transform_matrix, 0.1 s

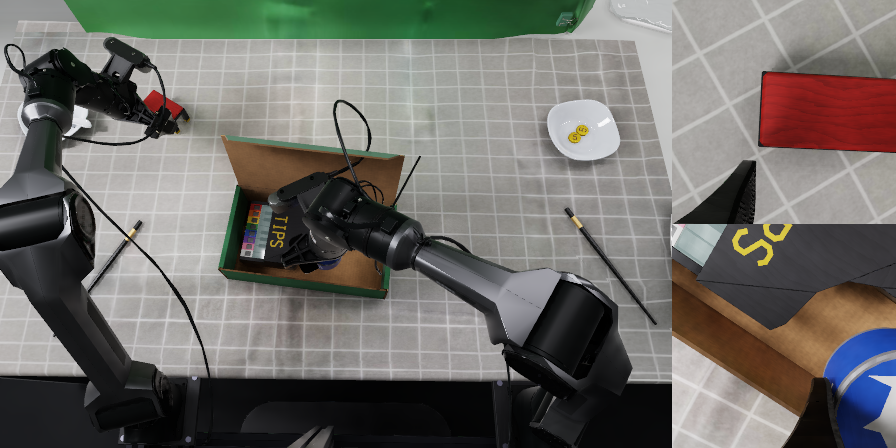R 228 34 110, 9 10 -99, 48 -88 -4, 53. L 491 361 74, 31 -21 -93, -53 -85 2, 99. Camera 2 2 856, 34 2 -94, 2 -100 -2
right matrix: 0.874 0.477 0.091 0.228 0.469 -0.878 0.096 0.034 0.125 -0.041 -0.991 0.110; gripper: 0.053
left matrix: 0.792 -0.527 0.308 0.491 -0.483 -0.850 -0.211 0.361 0.373 0.018 -0.928 0.074; gripper: 0.099

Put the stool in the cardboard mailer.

right matrix: 0.875 0.476 0.089 0.228 0.469 -0.878 0.095 0.034 0.123 -0.042 -0.991 0.110; gripper: 0.041
left matrix: 0.765 -0.534 0.360 0.506 -0.486 -0.845 -0.221 0.363 0.422 -0.006 -0.906 0.086; gripper: 0.100
